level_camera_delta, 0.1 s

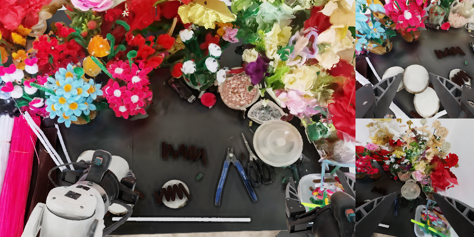R 238 872 173, -12 55 83, 99 -3 16, 82. L -131 1005 222, 19 83 53, 95 -1 -32, 59. Camera 1057, 0 95 31, 100 0 0

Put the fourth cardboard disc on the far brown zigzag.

L556505481500500500492
